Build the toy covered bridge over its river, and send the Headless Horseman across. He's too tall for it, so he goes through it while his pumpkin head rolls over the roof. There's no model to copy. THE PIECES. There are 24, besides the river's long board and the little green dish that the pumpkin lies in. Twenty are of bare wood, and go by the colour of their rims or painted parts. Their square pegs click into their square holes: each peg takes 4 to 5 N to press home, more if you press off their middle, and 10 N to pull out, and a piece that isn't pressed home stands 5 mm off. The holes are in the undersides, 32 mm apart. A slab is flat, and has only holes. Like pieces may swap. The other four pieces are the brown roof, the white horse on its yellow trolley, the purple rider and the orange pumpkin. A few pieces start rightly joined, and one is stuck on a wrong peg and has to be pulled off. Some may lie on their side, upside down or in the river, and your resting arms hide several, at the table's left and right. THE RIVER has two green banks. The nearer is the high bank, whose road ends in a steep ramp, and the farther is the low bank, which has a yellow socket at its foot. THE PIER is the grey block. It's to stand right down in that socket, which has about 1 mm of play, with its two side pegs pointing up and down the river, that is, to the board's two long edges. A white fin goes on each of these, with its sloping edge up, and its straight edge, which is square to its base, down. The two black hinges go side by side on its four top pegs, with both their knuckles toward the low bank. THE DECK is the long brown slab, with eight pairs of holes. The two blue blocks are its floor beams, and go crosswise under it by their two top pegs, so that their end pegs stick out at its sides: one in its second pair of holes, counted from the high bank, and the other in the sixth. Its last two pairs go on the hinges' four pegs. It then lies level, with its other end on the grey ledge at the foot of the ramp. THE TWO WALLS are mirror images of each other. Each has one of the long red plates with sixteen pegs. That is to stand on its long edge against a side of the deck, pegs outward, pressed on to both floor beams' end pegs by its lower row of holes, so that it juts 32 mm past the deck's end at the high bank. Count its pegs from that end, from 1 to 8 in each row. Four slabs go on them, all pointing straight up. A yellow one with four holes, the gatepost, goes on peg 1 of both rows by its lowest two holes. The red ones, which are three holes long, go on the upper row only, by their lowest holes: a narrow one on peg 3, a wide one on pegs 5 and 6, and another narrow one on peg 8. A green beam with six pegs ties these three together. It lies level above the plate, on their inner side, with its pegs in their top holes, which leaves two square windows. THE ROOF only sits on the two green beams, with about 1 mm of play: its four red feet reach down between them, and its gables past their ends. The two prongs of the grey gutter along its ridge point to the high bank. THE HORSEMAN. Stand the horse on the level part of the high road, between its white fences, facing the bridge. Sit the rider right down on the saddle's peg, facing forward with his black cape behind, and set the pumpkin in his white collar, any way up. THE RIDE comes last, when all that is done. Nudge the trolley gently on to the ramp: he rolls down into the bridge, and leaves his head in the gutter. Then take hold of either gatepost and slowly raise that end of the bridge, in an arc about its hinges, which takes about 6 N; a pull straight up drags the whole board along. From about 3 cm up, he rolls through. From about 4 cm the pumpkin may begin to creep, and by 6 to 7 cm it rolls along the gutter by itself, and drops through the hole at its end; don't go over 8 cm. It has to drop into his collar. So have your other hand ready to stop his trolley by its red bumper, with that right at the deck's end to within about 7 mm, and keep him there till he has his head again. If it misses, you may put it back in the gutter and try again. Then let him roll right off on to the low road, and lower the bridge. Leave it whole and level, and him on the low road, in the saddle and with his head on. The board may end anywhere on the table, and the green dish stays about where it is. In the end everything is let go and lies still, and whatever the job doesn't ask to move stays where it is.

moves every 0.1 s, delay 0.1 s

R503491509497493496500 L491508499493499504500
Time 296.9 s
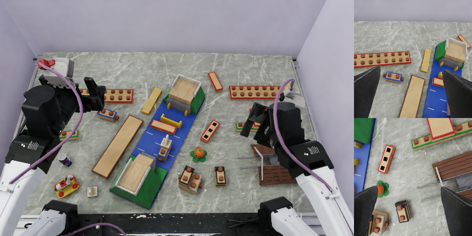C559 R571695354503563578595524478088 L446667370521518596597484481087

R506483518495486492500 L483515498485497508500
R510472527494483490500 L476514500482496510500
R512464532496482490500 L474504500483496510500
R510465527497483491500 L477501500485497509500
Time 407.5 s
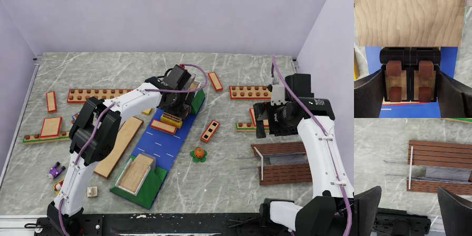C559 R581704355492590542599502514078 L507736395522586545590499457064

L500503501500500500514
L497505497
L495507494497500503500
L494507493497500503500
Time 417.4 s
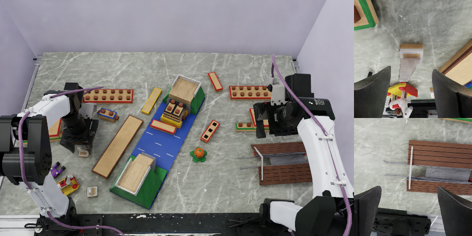C559 R581704355492590542599502514078 L426741354502600500600498492057

L500518503
L500518503
L500515503
L500511503
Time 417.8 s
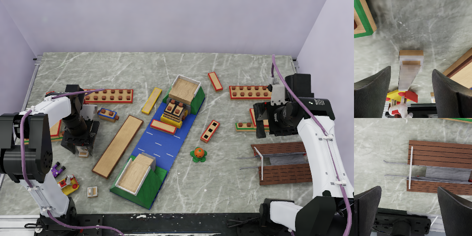C559 R581704355492590542599502514078 L426744355502600500600498492057

L500509502
L500508502
L500508501
L500507501
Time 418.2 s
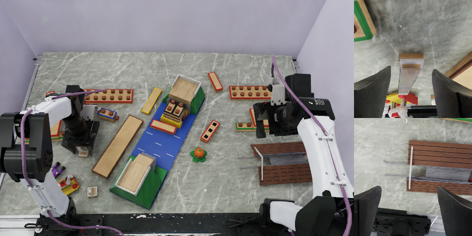C559 R581704355492590542599502514078 L426744355502600500600498492057

L500507500
L500504500
hold
hold
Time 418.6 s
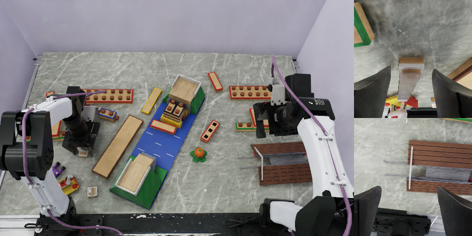C559 R581704355492590542599502514078 L426746355502600500600498492057

hold
hold
L500500500501499500460
L500500500501499500460
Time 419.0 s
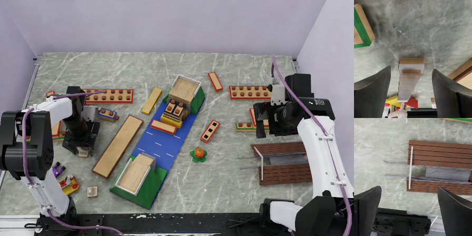C559 R581704355492590542599502514078 L426746355502600500600498492046

L500500500501500500460
L500499500500500500469
L500499500500500500469
L500499500500500500469
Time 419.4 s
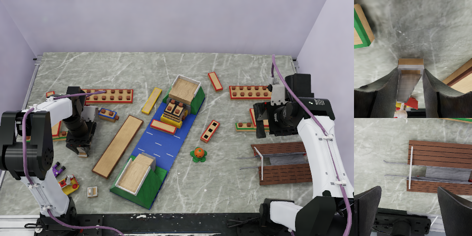C559 R581704355492590542599502514078 L426746355502600500600498492031

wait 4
L502485495498498500490
L503472490496497500490
L518459497496496500490
L532450508499495501490
L544455515502496501490
L548464512502496500490
